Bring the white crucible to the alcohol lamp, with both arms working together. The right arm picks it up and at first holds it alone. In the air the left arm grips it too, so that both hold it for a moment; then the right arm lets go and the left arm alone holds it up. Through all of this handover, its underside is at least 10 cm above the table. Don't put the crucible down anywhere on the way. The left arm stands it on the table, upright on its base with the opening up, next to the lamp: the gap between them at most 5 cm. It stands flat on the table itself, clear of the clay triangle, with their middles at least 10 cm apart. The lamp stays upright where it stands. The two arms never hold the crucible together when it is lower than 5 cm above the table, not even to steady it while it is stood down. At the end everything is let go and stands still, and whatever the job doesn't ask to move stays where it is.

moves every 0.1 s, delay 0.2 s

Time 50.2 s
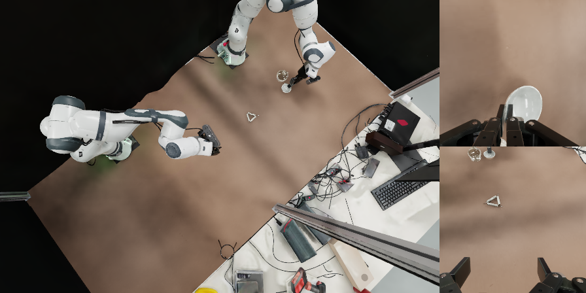C579 R498792314550582529550501413088e355700308 L622854424459587474425451456007e572710473

L502506507
L502503507
L502501507
L501500507
L501501507
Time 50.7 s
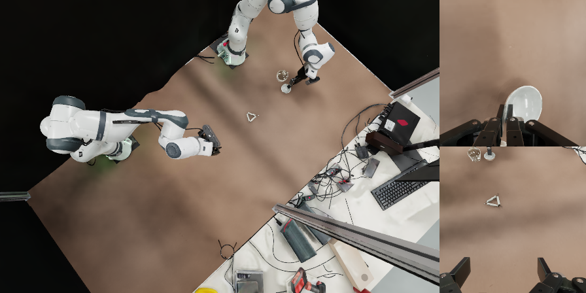C579 R498792314550582529550501413088e355700308 L622856424458587474425451456007e574711473

L500500506
L500500504
L499500502
hold
hold
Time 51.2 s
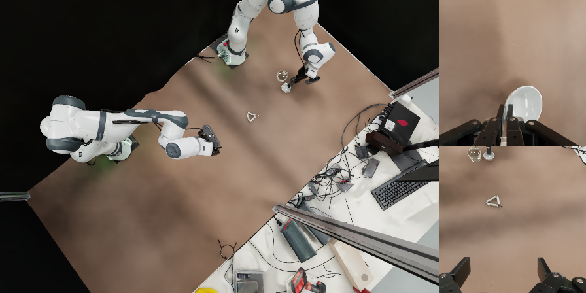C579 R498792314550582529550501413088e355700308 L622857426459588475424452456007e574711473

hold
hold
hold
hold
hold
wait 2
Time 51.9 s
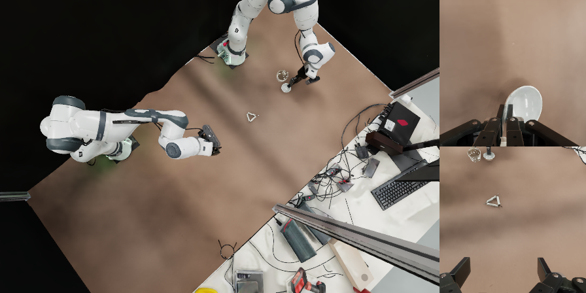C579 R498792314550582529550501413088e355700308 L622857426459588476424452456007e574711473

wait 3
L499502501
L499505501
L499506501
L500509500
L500512500
L501513499
L502514499
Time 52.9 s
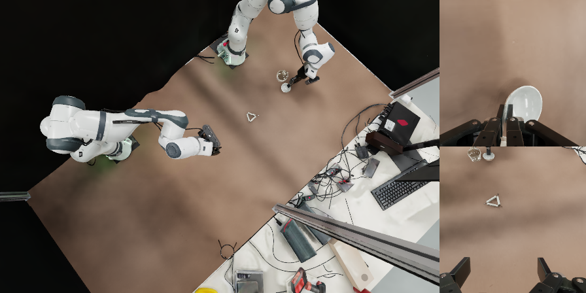C579 R498792314550582529550501413088e355700308 L622857426458588476425452456007e574711473

L502515499
L502514498
L503514498
L503514498
L503513497
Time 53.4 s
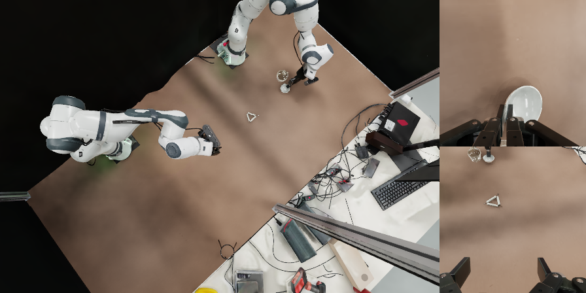C579 R498792314550582529550501413088e355700308 L621860427458588476425452455007e576712472

L500500500500500500493
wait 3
L500500500500500500514
L500500500500500500514
L500500500500500500514
hold
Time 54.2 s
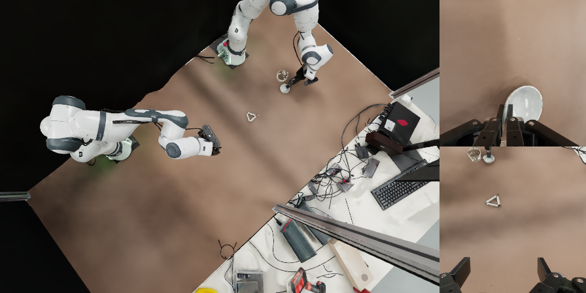C579 R498792314550582529550501413088e355700308 L621861427458588477425452455012e576712472

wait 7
L502495501
L504490502
L507482504
L510474505
L514465506
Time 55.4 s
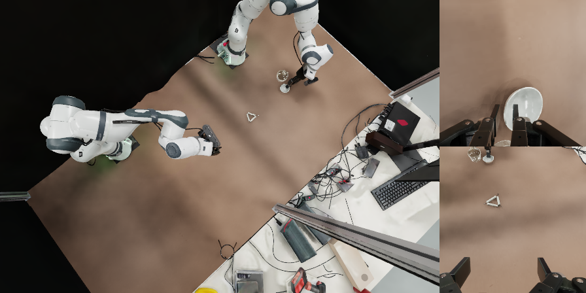C579 R498792314550582529550501413088e355700308 L622860427458588477425452455020e575712472

L516459507
L517456508499500500540
L517456509499500500540
L516458509499500500540
L515461509499500500540
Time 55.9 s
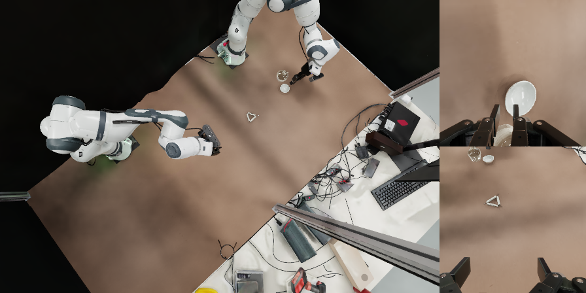C579 R498792314550582529550501413088e355700308 L626850429458588477425452455028e571709474

L513466507499500500540
L512471506500500501527
L508480504500499501514
L505488502
L503494500
